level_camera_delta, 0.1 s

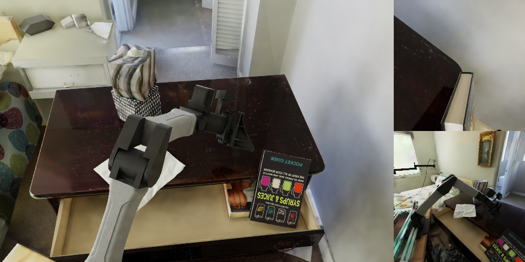R 148 769 636, 94 34 -1, 22 -63 -74, 54. Camera 860, 0 74 67, 100 0 0

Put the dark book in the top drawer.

R507530489490502502501
